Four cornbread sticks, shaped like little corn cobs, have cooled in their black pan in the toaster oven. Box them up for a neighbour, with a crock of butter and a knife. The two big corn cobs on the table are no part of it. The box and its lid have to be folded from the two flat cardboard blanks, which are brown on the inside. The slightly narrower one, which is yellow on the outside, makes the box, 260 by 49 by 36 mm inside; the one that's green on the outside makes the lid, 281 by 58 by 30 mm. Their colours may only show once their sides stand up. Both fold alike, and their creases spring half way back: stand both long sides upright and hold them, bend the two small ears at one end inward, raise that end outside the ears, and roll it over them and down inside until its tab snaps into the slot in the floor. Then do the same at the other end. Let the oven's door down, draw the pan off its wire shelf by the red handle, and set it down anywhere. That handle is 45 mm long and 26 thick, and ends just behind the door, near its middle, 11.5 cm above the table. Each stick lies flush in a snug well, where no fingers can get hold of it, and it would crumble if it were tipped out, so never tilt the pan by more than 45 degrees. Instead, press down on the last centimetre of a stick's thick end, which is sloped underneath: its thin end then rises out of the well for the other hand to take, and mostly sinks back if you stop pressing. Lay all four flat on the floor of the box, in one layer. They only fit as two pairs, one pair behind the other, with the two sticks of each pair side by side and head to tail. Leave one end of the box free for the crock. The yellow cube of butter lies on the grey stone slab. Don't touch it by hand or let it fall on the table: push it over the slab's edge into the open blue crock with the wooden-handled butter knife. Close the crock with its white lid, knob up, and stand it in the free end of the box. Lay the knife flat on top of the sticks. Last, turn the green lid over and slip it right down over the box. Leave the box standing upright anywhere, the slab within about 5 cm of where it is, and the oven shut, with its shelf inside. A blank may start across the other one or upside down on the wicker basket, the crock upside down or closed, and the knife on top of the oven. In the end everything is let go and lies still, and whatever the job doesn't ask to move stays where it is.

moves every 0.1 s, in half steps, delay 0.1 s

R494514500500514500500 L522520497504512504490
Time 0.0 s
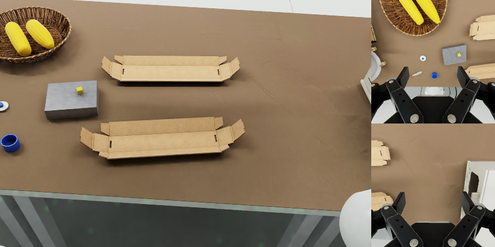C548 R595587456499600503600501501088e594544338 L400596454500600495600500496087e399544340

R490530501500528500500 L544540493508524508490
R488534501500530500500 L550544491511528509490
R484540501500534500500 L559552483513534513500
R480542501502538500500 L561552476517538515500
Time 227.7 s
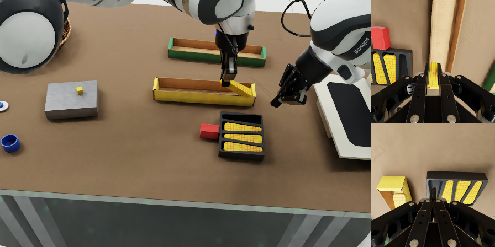C548 R560660411458591502495500400000e615542310 L531660431502600499498501600017e439565357

R500496496 L502492508
R500496498 L502494506
R500496498 L502498504
L500500500
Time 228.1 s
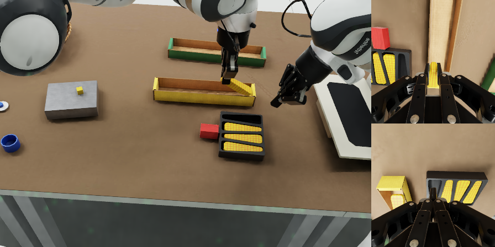C548 R560659411458591502495500400000e615542310 L531659432500600500498500600017e440566358

hold
hold
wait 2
L500508498
L504518498
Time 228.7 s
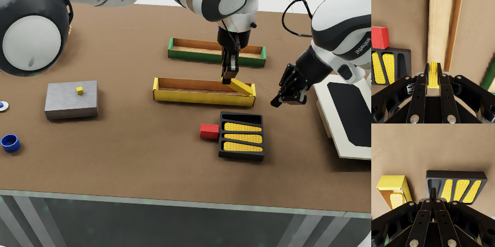C548 R560659411458591503495500400000e615542310 L531659432500600500498500600017e440567358

L504532498
L504542500
L504544500
L504552500
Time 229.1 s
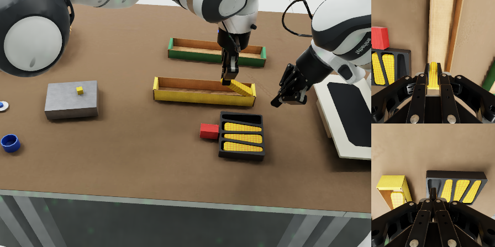C548 R560659411458591503495500400000e616542310 L531660432500600499498501600017e441567358

L504558500
L504564500
L504558498
L504550498
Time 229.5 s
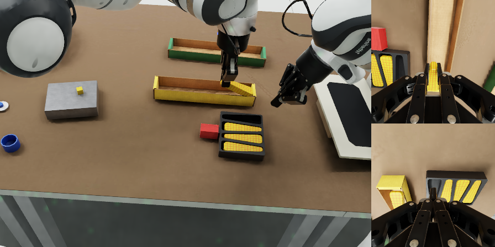C548 R560659411458591503495500400000e616542310 L531663433499600499498501600017e441568359

L506542496502502498533
L506536496502502498533
L504520498502500498533
L502508500502500498523
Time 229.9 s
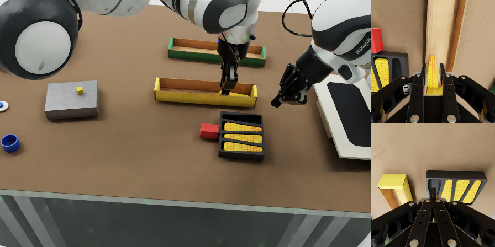C548 R560659411458591503495500400000e616542310 L532668432498600498499502600033e442570360

L500502502504500496510
hold
hold
hold
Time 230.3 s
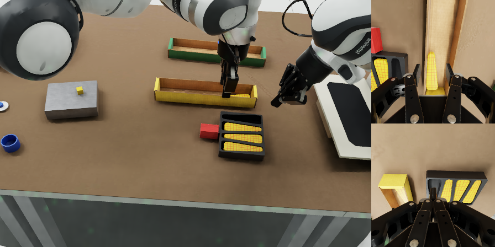C548 R560659411458591503495500400000e616542310 L532668432499600498498502600050e443570360

hold
L496502498
L494502496
L494498494
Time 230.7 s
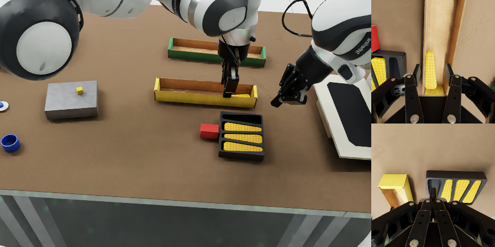C548 R560659411458591503495500400000e616542310 L532669433500600500498500600050e443570360

L506500494500508500500
L518506493500516500500
L524516493500516500500
L526526495498514500500
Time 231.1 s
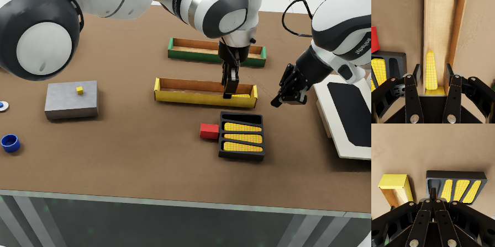C548 R560659411458591503495500400000e616542310 L533669432500600500501500600050e443570360

L528534498498510500500
L528540504498508498500
L525530509498506498500
L521518509
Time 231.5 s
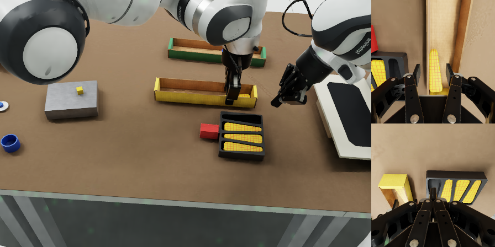C548 R560659411458591503495500400000e616542310 L535674431499600500504500600050e445572360

L517506509500504498473
L517500509500504498473
L514498507500504498474
L514498507500504498491
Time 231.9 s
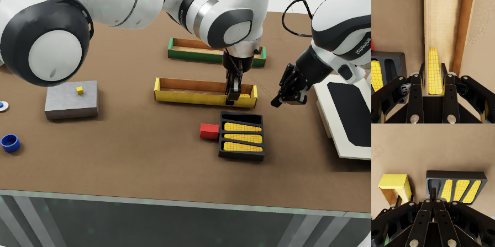C548 R560659411458591503495500400000e616542310 L536675431499600500504500600028e445573361

L512500505
L512502505
L512502505
L512502505
L512502505
L512502505
L510502505
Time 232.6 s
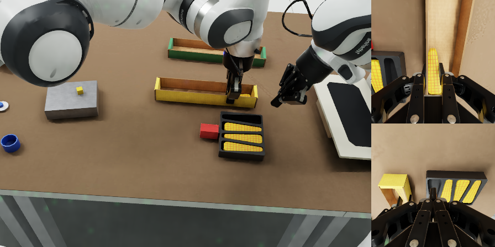C548 R560659411458591503495500400000e616542310 L536675431499600500504500600024e445573361

L508502504498504498511
L506502502498504498511
L504500500498502498511
hold
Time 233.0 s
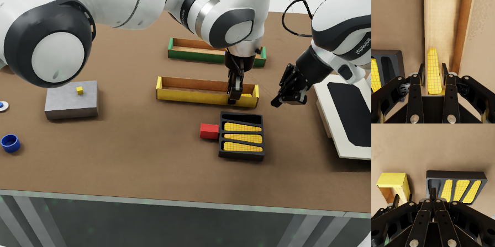C548 R560659411458591503495500400000e616542310 L537675432499600501505499600035e446574361

hold
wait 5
L498470498
L498442498
L498418496
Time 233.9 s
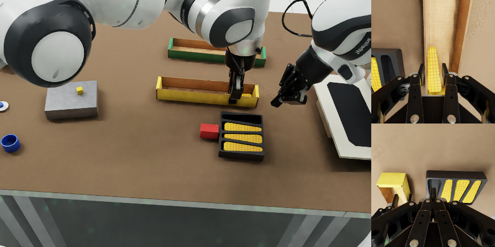C548 R560659411458591503495500400000e615542310 L538674432500600501506499600035e446574361

R483512485499500486518 L490414467497500490491
R468522472498500472518 L486416439497500480491
R466524472498500472517 L478440433495500480492
R458530468500500466523 L467462416497498474489
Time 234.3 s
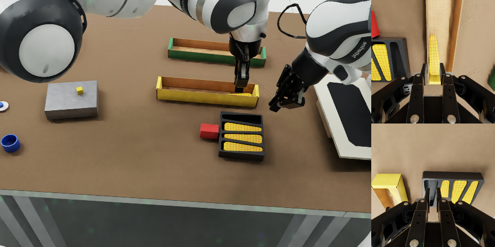C548 R558660408464593501495499400015e614542309 L541663431507600500506499600026e443570359

R460538470500502462518 L460482402496498468490
R471534480502502468517 L459494410497498474489
R480526493503502478505 L451498407499498474490
R494518504503502488500 L451494411501496474490
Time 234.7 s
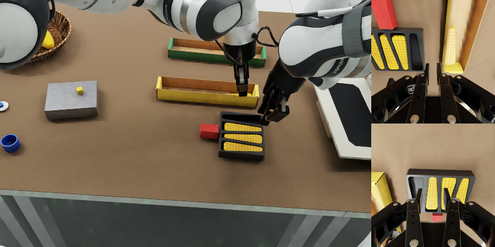C548 R552663402480598499495498400036e609541309 L542660421522598498506501600016e436561354

R503512512504502494500 L455492412501496474490
R503508514 L452494431501496482500
R501506514 L453504447501496488493
R499506512 L458512458502496492493
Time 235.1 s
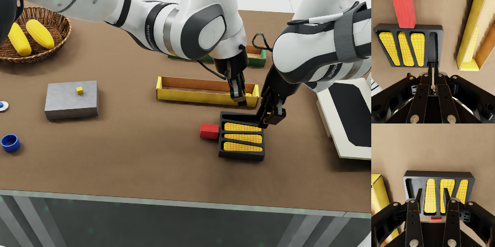C548 R552665402483598499495498400036e607540310 L540660411534594497506501600006e430555349

R497506512 L464518466502498492494
R497506512 L468518470502498492500
R497504512 L470516474502498494500
R497504512 L471514476502496494500
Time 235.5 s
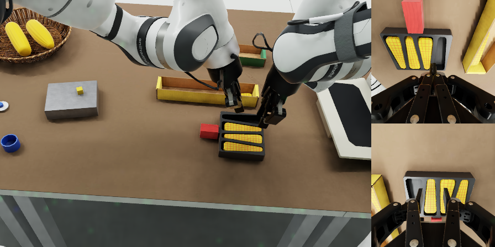C548 R552665402483598499495498400036e607540310 L539663408539592496506501600000e428553347

R497504512 L471510476502496496500
R497504512 L471510476502496496500
R497504512 L471506480
R497506510 L473502484
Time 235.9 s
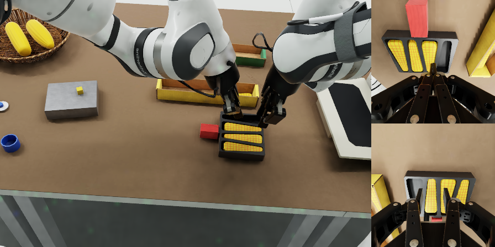C548 R552665402483598500495499400036e607540310 L539665406541591496506502600000e428553347

R498506508 L473498488
R498504504 L473494490
L473494490
L473494490
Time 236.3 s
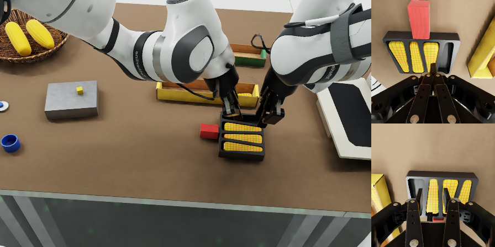C548 R552665403483599501495500400036e606540310 L538666405542591496506501600000e428553347

L473494490
L473496490
L475496489
L481498491
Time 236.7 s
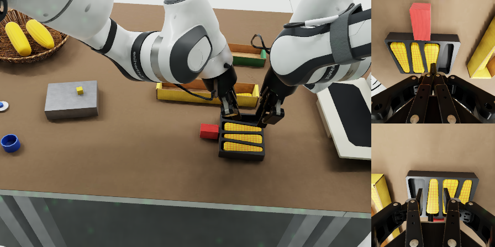C548 R552665403483599501495500400036e606540310 L537666405542591497505501600000e427552346

L488498495
L492500496
L494502496
L494502496
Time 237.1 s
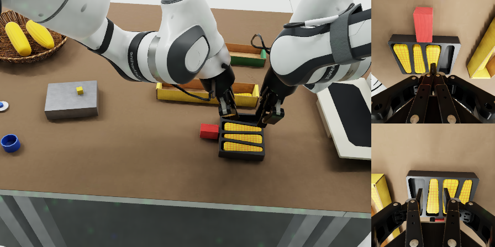C548 R552665403483599501495500400036e606540310 L536665404542591497505501600000e427551345

L494502496
L494502496
L494502496
L494502498
L496500498
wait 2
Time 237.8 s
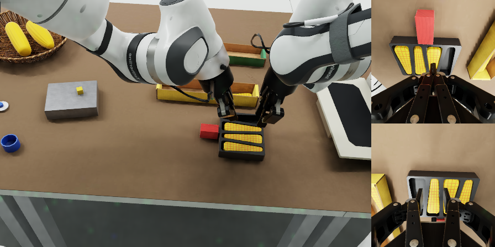C548 R552665403484599501495500400036e606540311 L535665404541591498504501600000e426551344

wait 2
R500508500 L500518500500502498500
R502516498 L500536500
R502522498 L500544500
R500526498500502502500 L504548502500502500500
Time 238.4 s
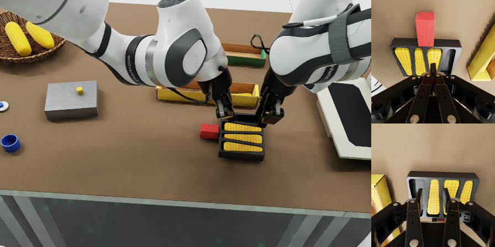C548 R552666403484599501495500400036e605540311 L534667404542591498505500600000e426551344

R500528496 L508544504
R498526494 L512538503
R498524492 L512534505
R496520492 L512532503
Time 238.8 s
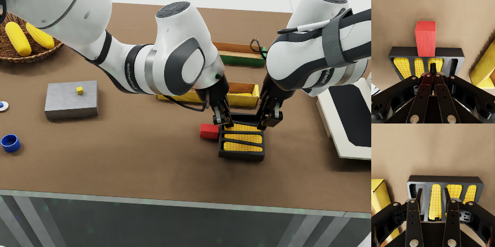C548 R553669404485599502493501400036e603540313 L534672403542591498505500600000e427552346

R496520492 L512526503
R494520492498498506500 L512522503
R494516492498498506482 L512516503
R494512492500498506482 L512514503
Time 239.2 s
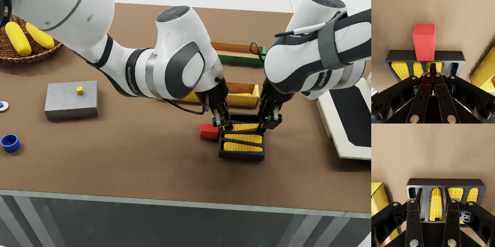C548 R553671404485599501492500400035e602540314 L534673404542591498506499600000e428553347

R494508492500496506483 L512514501
R494504492500496506500 L512514501
R494504492500496506500 L512514501
R494504492500498506500 L512514501
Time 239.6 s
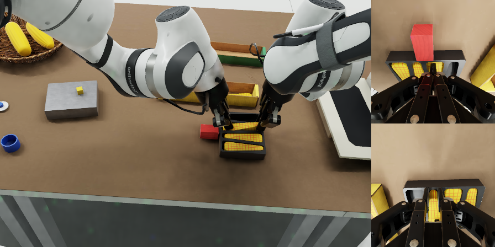C548 R553672404485599501492500400018e601540315 L534673404542591498505499600000e428553347

R494504492500498506500 L512514501
R494504492500498506500 L512514501
R494504492500498506500 L512514501
R494504492500498506500 L512510501
R494504492 L508508500
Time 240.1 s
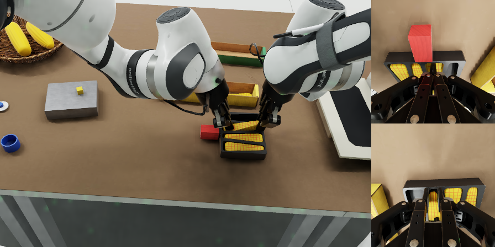C548 R553672404485599501492500400018e601540315 L534674404542591498505499600000e428554348

R494504492500498504482 L502492500
R494504492500498504482 L498474500
R494504492500498502483 L486452501
R495504490500498502485 L474432501
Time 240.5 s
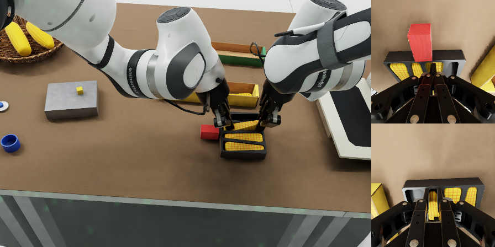C548 R553672404484599501492500400016e602540315 L534674404542591498505499600000e428553348

R495480490500498502485 L448408503
R495458490500498502485 L426392502
R495434490 L432408496
R497414490 L441436489
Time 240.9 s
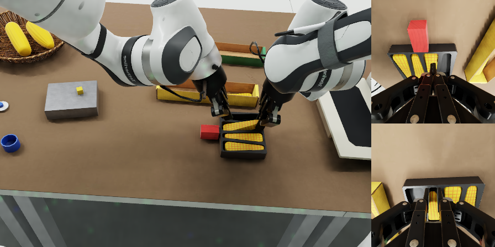C548 R552671404483599502493500400016e603540314 L532665406543590497506501600000e425551345

R499406516500498498490 L457462482
R502408540500498494490 L469480480
R506432538500500492490 L473486484
R505458556497498486490 L475486485
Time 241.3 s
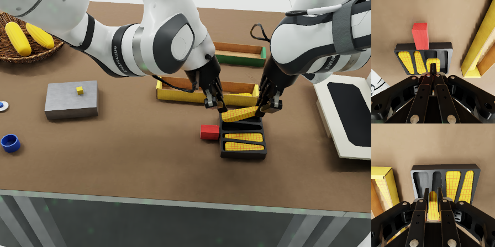C548 R550660407482598502495501400016e606540311 L528661406543590497506500600000e422548341

R504480570497498482490 L475482489
R501490588497498480490 L477484487
R498494602497496478490 L477484487
R494500601495494478490 L477484487
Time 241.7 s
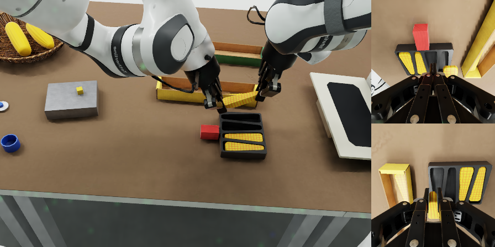C548 R551656415486599503495502400015e602540315 L528661406543590497506500600000e422548341

R493502595495494480490 L477482489
R492502577495494486490 L477482489
R494504564495494488490 L477482489
R497506550495496490490 L477482489
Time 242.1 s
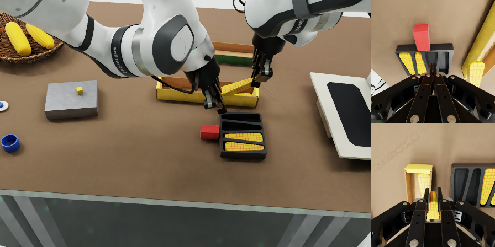C548 R550656428495600503497502400015e591540324 L528661406543590497506500600000e422548340

R496506542494496492490 L477482489
R498504534494498494490 L479482491
R498502528494498496490 L482484493
R499500526496498496490 L488488497
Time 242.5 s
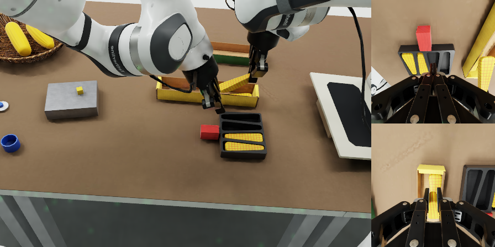C548 R549658434498600502498502400015e585542330 L526660405543590497506500600000e421547339

R499500522496498496490 L492496498
R499500520496498496490 L494500500
R499498518496498496490
R499496514
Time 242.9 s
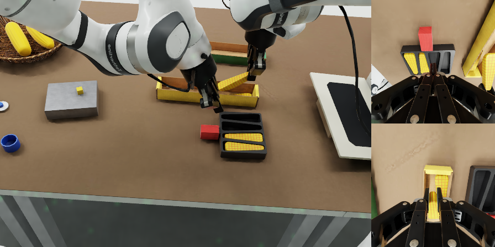C548 R549660437500600502499502400015e582543332 L525659404542591497506500600000e420547337

R500494508
R500492504
R500492502
R500490500
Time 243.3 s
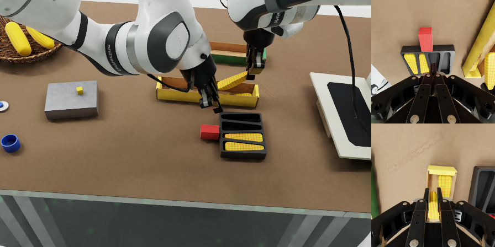C548 R549660438501600502499502400015e581544334 L525659404542591497506500600000e420547337

R500490500
R502490500
R502492498
R502492498
R500492498
R500492498
R500492498
R500492498
R500492498
R500492500
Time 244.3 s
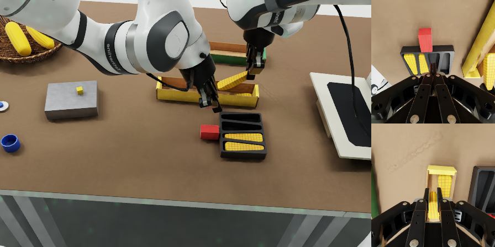C548 R549660438501600502499502400015e580544334 L525659405542591497506500600000e420547337

R500494502
hold
hold
hold
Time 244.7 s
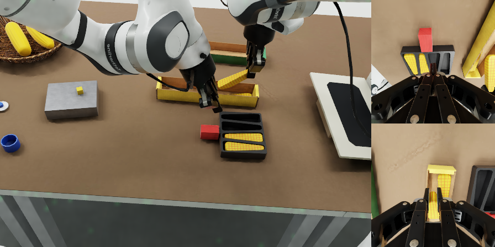C548 R549659438501600500499500400015e580544334 L525659404542591497506500600000e420547337

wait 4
R502510498
R504520498
R502532498
R502542500
R502542500
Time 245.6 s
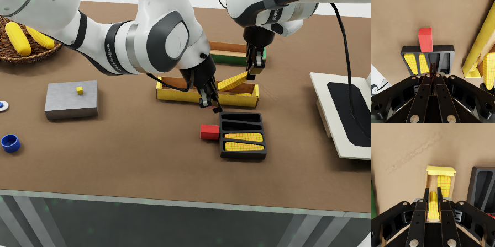C548 R549661438501600499499499400015e579544335 L525659404542591497506500600000e420547337

R502540502
R502534500
R502532498
R502522498
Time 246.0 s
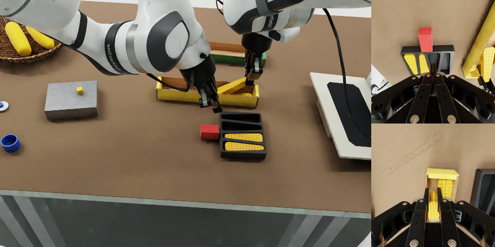C548 R549666438501600499499499400015e577545337 L525659404542591497506500600000e420547337

R502516498
R500508498
R500506498
R500506498504500504514
